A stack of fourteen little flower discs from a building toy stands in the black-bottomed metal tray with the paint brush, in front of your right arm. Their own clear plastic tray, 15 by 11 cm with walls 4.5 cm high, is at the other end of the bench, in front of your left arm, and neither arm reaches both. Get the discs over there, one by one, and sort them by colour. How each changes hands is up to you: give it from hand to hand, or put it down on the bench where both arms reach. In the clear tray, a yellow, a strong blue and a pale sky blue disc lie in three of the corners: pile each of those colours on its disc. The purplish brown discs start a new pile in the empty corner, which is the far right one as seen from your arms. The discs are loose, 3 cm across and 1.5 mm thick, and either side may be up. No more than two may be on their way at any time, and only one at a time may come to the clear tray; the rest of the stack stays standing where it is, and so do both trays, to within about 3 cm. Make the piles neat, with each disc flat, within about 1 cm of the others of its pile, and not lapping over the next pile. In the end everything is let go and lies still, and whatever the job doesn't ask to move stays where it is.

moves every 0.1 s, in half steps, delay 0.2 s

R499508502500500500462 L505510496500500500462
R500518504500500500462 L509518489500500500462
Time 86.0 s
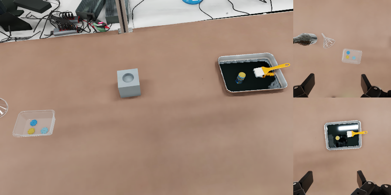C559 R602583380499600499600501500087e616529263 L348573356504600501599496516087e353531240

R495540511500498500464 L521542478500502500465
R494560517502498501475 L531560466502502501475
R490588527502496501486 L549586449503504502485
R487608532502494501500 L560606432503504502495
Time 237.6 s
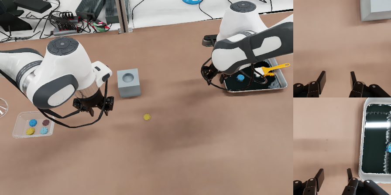C559 R563684382501600498599499511049e600545296 L447676342501600503600499502050e379547266

R632494558504498509500 L683540534493498503500
R612510555505496508500 L656568531494498501500
R593526552505496508500 L631590529494498501500
R553550539503496507500 L585602526495500504500
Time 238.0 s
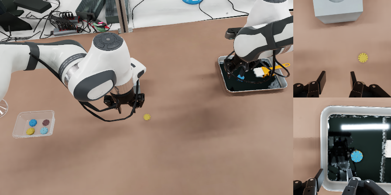C559 R585683390500600498599500511049e606545299 L473677345501600502600499502050e391558273

R521566530503498507500 L553600522495500504500
R499564523505498508500 L529580518
R489556521505498508500 L517560514
R487538520505498508500 L512538510
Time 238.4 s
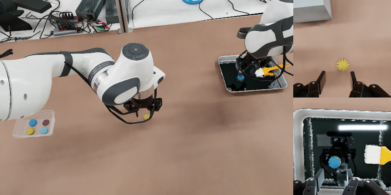C559 R597690393500600497599500511049e610548303 L486692347501600501600499502050e400573278

R489524521505498508500 L512526508
R487512520507498507500 L510516504
R488506519507498507500 L509512501
R489504517507498507500 L509512501
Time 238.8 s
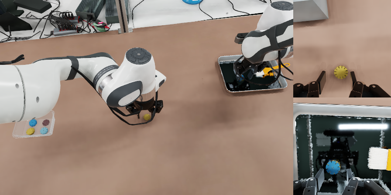C559 R596695393500600496599500511049e609551306 L486695348501600500600499503050e402578279

R489504514506498506500 L507512500
R489504514505498508500 L507512500
R489504514505498508500 L506510499
R491504513506498506500 L504508498
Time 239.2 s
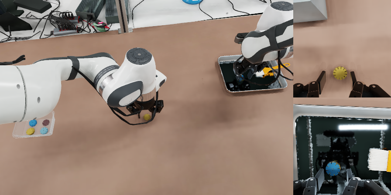C559 R596695394500600497599501512049e609552307 L487696348501600501600499502050e402579279

R496504510
R500502504
hold
L498496499
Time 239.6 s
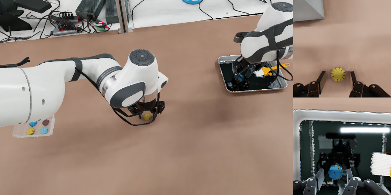C559 R595695395498600500599503512049e609552307 L488697348500600500600500502050e403580279

hold
hold
hold
hold
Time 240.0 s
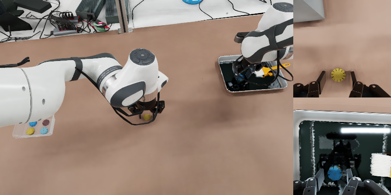C559 R595695396497600500599503512049e610552307 L488697349499600500600501502050e403581280

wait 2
R500500500500500500490 L498502499
R500500500500500500490 L498506499
R500500500500500500492 L498508499498500499490
L498512499498500499490
L498510499498500499492
L500510500
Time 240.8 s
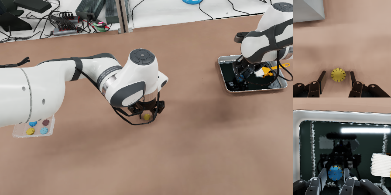C559 R595695396497600500599503513039e610552307 L488697349499600500600501502040e403581280

L500506500
L502506501
L502504501
L502504501
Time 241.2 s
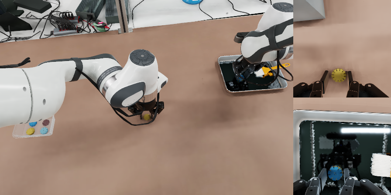C559 R595695396497600500599503513039e610552307 L487698348499600500600501503040e403581280

L502504501
L502504501
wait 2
L503500502
L503500502
L503500502
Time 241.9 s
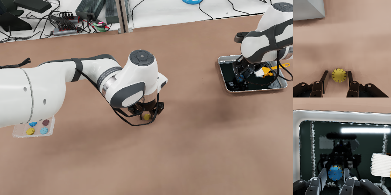C559 R595695396497600500599503512039e610552307 L487698348499600499600501503040e403581280

L503500502
L503500502
R500500500500500500489 L503500502501500498484
R500500500500500500489 L503502502501500498484
R500500500500500500490 L503502499500500500486
hold
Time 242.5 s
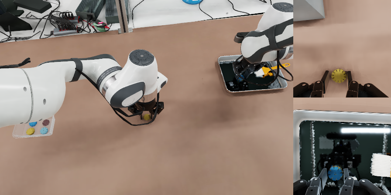C559 R595695396497600500599503512028e610552307 L487698349500600500600500502028e403581280

hold
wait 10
R500490500 L499492497500500500481
R500480500 L499480497
R498454499 L495452497
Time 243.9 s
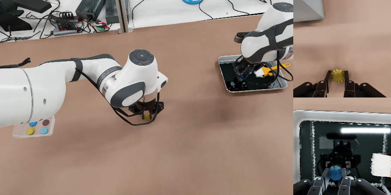C559 R595695396497600500599503512028e610552307 L488698349500600500600500502028e403581280

R495430497 L491422499
R460422477 L456392495
R425424454 L418370491
R388448431 L365384480
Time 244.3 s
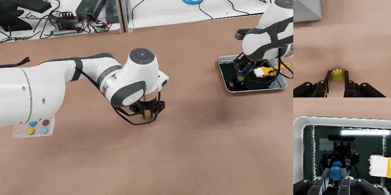C559 R594690398496600502599503513028e609550305 L489694349501600500600499502028e402578279

R367470415494502498500 L322408470
R362486407493504496500 L297438458
R366494409493504496500 L291462452
R371494415496504495500 L291474448
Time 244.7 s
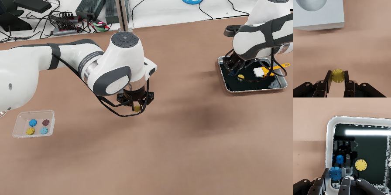C559 R577684392495600502599505515028e605546300 L475682351500600500600500502028e394567277

R377494421497504493500 L294476444
R379492425499504494500 L298476445
R380492428500504493500 L300472446
R379492430500504493500 L301472447
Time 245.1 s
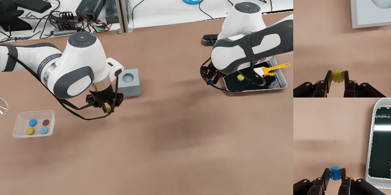C559 R554684380494600499599506514028e598545296 L448682348500600498600500502028e381553273

R377492433502504494500 L303472448
R373492438502504494500 L304474451
R371496442502504494500 L305474452
R372500444500504493500 L307476453
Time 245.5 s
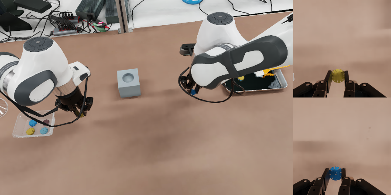C559 R530683367494600499599506514028e591546292 L418681344500600497600500502028e369543265

R371506446501504491500 L310476452
R370512448499504490500 L312478453
R369518449499504490500 L314478453
R383532456499504490500 L347504457
